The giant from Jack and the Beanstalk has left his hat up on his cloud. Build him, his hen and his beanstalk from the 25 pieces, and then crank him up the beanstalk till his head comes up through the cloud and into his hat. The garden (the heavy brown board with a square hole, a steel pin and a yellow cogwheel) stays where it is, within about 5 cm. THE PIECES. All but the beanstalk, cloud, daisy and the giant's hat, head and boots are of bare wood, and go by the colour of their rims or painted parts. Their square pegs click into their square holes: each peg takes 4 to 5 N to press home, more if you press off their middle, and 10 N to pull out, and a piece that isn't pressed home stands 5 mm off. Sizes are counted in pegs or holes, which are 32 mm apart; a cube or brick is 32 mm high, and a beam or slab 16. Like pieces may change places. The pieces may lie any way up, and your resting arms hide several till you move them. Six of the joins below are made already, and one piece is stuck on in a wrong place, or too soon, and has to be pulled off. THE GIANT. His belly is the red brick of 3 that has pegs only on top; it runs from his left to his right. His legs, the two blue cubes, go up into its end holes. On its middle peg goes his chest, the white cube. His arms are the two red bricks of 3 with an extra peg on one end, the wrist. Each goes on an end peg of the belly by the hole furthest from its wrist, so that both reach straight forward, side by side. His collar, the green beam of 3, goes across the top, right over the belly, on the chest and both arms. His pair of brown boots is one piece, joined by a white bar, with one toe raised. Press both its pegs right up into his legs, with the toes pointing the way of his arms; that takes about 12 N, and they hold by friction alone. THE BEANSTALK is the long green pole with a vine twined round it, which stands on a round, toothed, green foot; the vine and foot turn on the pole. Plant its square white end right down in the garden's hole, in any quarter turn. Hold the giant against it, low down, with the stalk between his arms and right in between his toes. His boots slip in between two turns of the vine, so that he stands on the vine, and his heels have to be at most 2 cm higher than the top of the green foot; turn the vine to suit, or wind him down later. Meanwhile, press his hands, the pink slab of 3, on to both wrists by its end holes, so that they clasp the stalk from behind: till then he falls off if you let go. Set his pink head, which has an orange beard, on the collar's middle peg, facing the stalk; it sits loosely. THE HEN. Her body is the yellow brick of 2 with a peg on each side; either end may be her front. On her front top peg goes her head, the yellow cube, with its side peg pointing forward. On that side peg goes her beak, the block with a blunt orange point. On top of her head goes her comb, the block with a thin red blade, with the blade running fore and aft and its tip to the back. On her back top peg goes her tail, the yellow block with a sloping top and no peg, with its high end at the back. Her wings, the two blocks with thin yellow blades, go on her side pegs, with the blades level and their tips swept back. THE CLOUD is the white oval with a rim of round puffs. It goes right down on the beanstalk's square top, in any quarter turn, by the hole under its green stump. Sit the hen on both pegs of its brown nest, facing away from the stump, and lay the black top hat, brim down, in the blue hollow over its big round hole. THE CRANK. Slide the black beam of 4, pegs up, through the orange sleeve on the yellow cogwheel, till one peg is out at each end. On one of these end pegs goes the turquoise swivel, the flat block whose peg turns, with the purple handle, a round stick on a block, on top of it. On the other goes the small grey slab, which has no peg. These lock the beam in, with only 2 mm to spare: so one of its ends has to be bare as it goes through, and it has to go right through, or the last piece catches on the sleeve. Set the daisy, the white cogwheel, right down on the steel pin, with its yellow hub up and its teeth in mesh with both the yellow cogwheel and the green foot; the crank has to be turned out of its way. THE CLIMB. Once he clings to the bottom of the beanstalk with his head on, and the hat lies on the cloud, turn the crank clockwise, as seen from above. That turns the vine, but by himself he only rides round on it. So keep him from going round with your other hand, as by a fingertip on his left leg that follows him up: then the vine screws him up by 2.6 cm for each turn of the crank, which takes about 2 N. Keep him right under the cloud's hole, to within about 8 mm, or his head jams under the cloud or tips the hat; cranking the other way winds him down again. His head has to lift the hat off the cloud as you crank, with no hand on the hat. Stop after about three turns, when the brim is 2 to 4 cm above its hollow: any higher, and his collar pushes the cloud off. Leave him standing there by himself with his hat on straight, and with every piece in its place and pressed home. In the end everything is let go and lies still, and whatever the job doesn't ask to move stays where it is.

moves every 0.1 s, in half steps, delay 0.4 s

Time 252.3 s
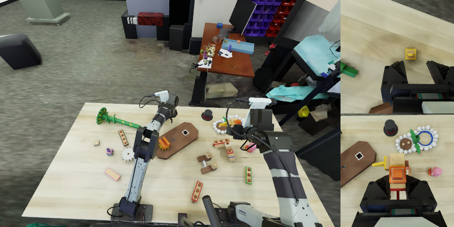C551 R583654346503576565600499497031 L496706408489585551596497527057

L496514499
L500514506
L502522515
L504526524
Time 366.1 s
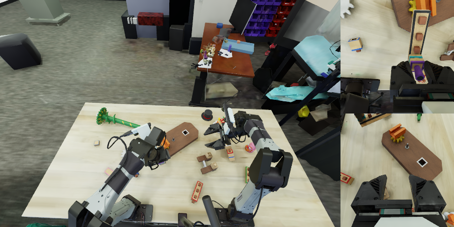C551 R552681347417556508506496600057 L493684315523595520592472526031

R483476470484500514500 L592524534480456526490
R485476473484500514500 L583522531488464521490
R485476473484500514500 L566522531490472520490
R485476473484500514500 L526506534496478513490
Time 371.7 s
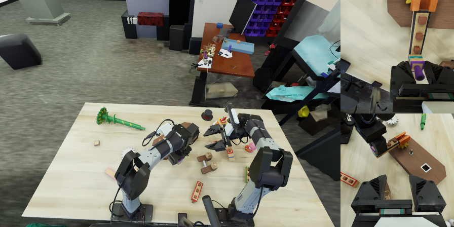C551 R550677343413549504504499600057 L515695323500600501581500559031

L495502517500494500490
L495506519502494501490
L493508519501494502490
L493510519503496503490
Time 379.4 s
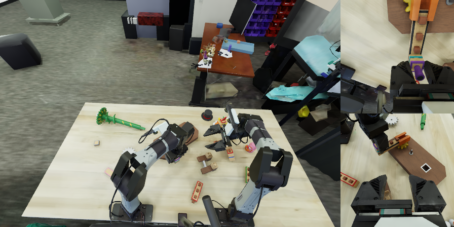C551 R550677343413549504504499600057 L511696325502600501584498554031

L481502538
L479502544505500504490
L479502544507498506490
L479504546507498506490
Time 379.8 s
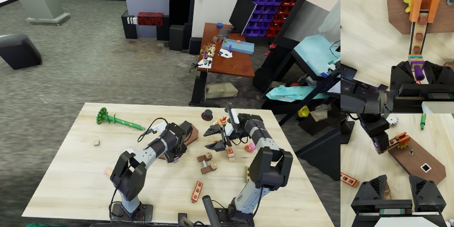C551 R550677343413549504504499600057 L510696325503600499585498552031

L477508552509496507490
L476508556509496507490
L476510558510494507490
L474512561512494510490
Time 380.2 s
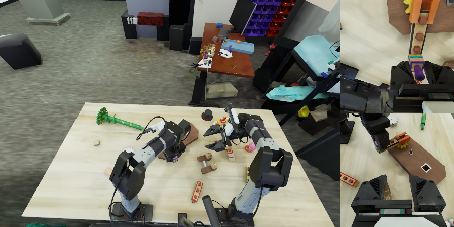C551 R550677343413549504504499600057 L509695325505600497586497551031

L473512567514494510490
L469512572514494510490
L469512572516492511490
L466512578516492511490
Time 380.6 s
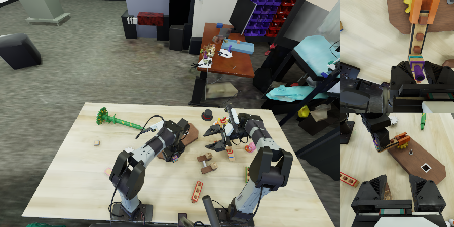C551 R550677343413549504504499600057 L509694325506600495587497550031

L465512582518490511490
L461512587520490512490
L463512589521490512490
L459512594523490513490
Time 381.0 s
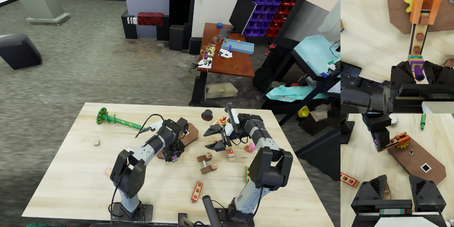C551 R550677343413549504504499600057 L508694325506600492587498549031

L457512600523488513490
L456512604523488513490
L456512606525486513490
L500500500500500500490
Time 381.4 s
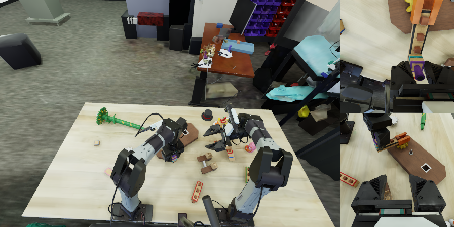C551 R550677343413549504504499600057 L508694325507599490588499548031

L500500500500500500490
L498502506
L498502508
L498500506
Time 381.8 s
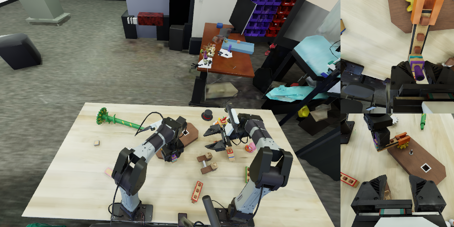C551 R550677343413549504504499600057 L508694324507599487588500547031

L499500502
L500500500500500500490
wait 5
L501500498
L503500497
L504500493
L504500493
L504500493
L504500495
L502500494
L502500494
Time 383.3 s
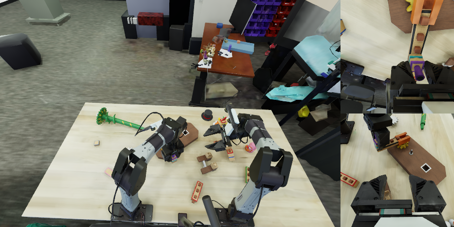C551 R550677343413549504504499600057 L508694324507599488589500547031

L504500493
L504500493
L504500493
L502500492
L502500494
L502500494
L502500494
L502500494
L502500494
L502500494
L502500494
L502500494
L500500494
L500500494
L500500494
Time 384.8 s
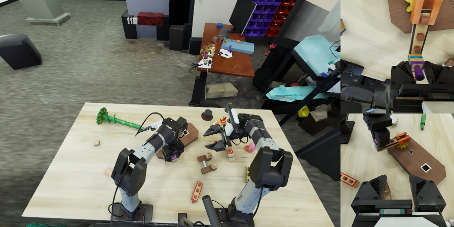C551 R550677343413549504504499600058 L508694325506599489588500547031

L500500494
L500500494
L500500494
L500500494
L500500494
L500500494
L499502496500502500490
L499502496
L499506504508502502490
L499508510512502503490
L500508516515502504490
L501508513516502502490
L501510511516502502490
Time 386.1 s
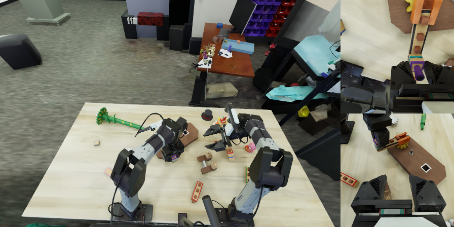C551 R550677343413549504504499600058 L508694324507599490588499547031

L502510509512502501490
L501510513510500503490
L500510516508498502490
L498508520508498502490
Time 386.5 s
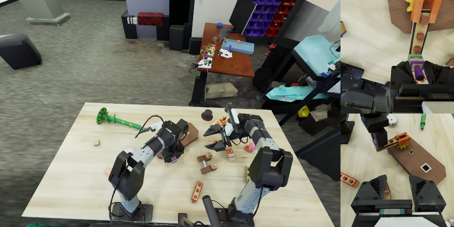C551 R550677343413549504504499600058 L508695323505600494589498545031

L498508520508498502490
L498508520508498502490
L498508522508498502490
L498508522507498504490
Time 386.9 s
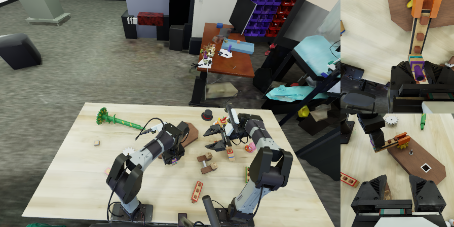C551 R550677343413549504504499600058 L508695322506600495590497544031

L498508522507498504490
L498508522507498504490
L498508522507498504490
L496508522507498504490
L496508522507500504490
L496508522507500504490
L496508522507500504490
L496508522507500504490
L496508522507500504490
